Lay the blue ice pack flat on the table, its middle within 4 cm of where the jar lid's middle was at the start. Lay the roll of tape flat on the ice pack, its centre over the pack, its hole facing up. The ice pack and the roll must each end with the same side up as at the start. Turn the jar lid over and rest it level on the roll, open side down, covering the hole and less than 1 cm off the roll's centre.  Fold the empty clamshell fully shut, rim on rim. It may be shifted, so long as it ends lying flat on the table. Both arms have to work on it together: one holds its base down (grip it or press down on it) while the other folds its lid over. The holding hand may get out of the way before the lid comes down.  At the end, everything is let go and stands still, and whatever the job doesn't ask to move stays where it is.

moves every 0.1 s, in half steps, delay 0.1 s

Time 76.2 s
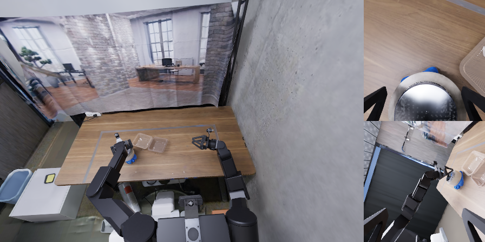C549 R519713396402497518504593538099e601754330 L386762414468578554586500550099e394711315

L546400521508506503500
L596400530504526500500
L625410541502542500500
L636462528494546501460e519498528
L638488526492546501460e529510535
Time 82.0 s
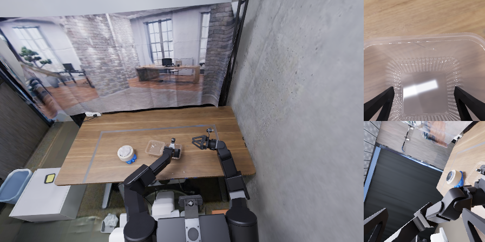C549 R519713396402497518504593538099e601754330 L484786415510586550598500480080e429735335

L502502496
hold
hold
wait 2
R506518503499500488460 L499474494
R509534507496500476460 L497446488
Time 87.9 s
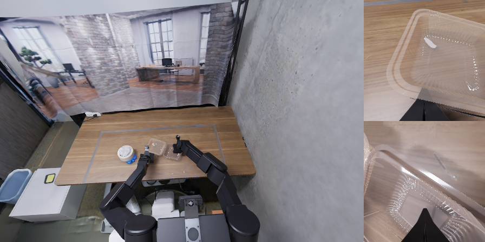C549 R486786416454588510587542526000e563728358 L439780410502561579600500498000e402739306

R519526496496504496500 L538394504508506499500
R519526496494504495500 L544398502508518499500
R519526496494504495500 L549414497506524501500
R519526496494504495500 L557426492504526500500e493484507
R519526496494504495500 L572444485500530500500e503492510
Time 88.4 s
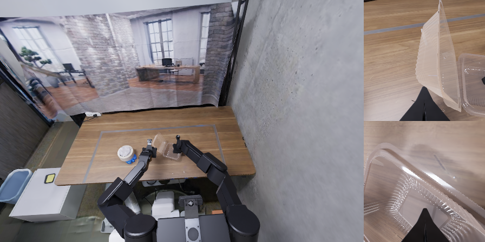C549 R486786416454588511587542526000e563728358 L450760410513560579599500484000e401734310

R519526496494504495500 L582456484500532498500
R519526496494504495500 L592470485496534500500
R519526496494504495500 L598484482494536499500
R519526496494504495500 L588500483494530501500
R519528494494502495500 L570512485494522501500
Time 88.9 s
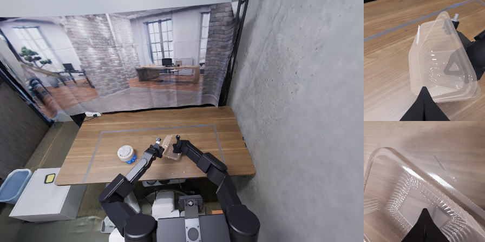C549 R486786416454588511587542526000e563728358 L469755406532564570591501458000e402732314

R519526494496502496500 L541508492496512500500
R519526494496504496500 L518502498
R517526494496504496500
R513524491
R513524491
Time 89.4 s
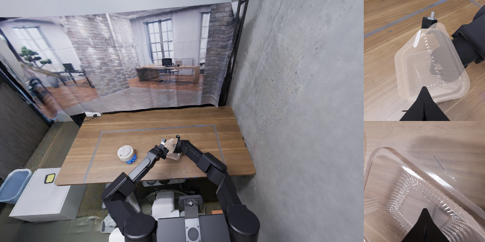C549 R486786416454588511587542525000e563728358 L474756405536565567588500453000e404732316

R513524491
R511524491
R511524491
R513524491
R513524491
R513524491
R511524491
R511524491
R521496488 L463484508500502500500
R533468487 L428466517500506500500
R552434485 L426466537502506504500
R563400492504496502500 L440472554501504506500
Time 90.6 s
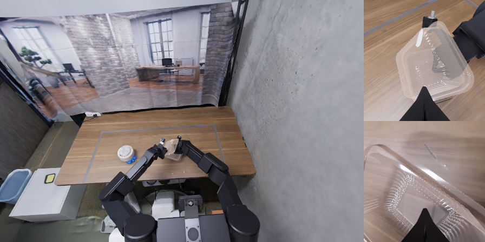C549 R490785413458590508589540521000e567728358 L471754405541566563585498447000e402729316

R571380491508496505500 L485486553500508504500
R571370493509496507500 L505496549500512502500
R567382489509494507500 L518508526498510502500
R567400489510496505500 L517518508498504502500
R551422489508498505500 L539524488498506504500
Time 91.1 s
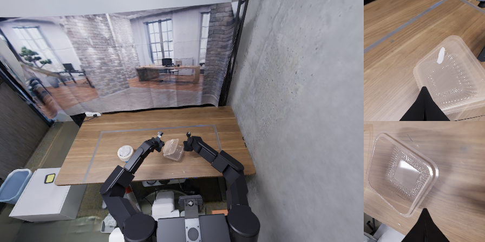C549 R509767409459591507589539521000e587723357 L469751414545566560580500440000e404724321

R541432492508498505500 L558528480495508506500
R518448498508496505540 L571538475493508505500
R506460505508498505540 L573544471493508505500e535538512
R499470506506498505540 L561558470494506503500e532544503
R499470506506498505540e512470505 L553566471496504500500
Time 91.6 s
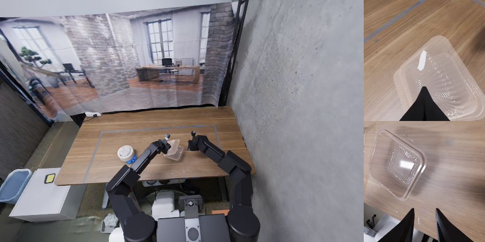C549 R516761407458590508589539522041e596720356 L483760411544571555578500437000e410728325

R499472506506500505540e513468507 L530556479
R509472509508498499540 L520544484
R504482504504500502528 L511530489
R498492500500500502515 L505522490
R498494500500500502505 L499516494
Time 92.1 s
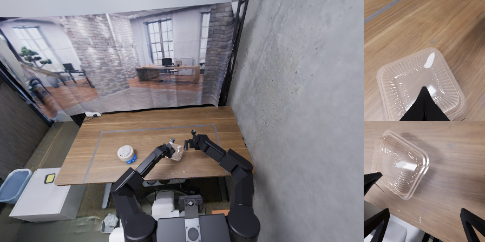C549 R516758407457590509588540524098e597717357 L487766410545570555577500437000e413733325

R500494502 L497514494
R502496502 L497494492
L495470491
L490428483502498500500
L483394472504494498500
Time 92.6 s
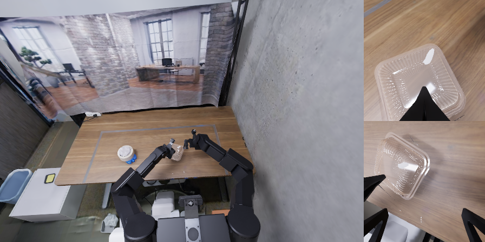C549 R516757408456589509588541524098e598716357 L487766407543574552578499438000e412733324

L471378469510486497500
Re504484504 L473384465512482497500e470492477
Re504484504 L488414461510490499540e482500480
R506500503 L498438464508496497540
L492474475502498500540
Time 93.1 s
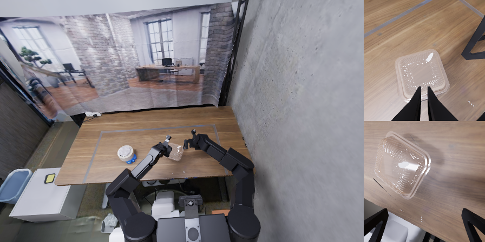C549 R516756408456589509588541524098e598715357 L482745400537571560585499448028e408731321

R496504498 L491490487502498500540
R496502498 L492492497502498500540
L492494495502500500540
L494494495502500500529
L492494495502500500515
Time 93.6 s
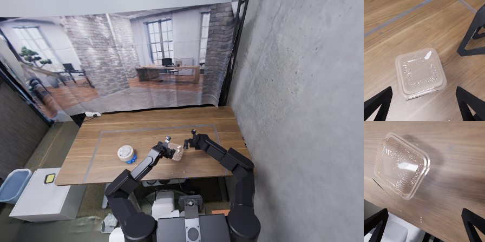C549 R516756408456589509588541524098e598715357 L482744399536571560586500449090e407731320

L494496497502500500505
L496498498
hold
hold
hold
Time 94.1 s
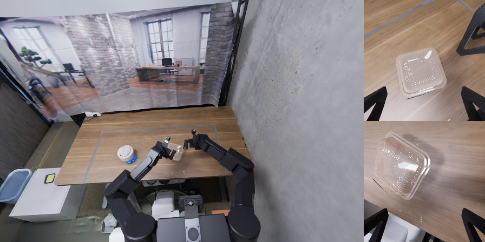C549 R516757407456589509588541524098e598715357 L481743398537571561586500449099e407731320

hold
hold
hold
hold
hold
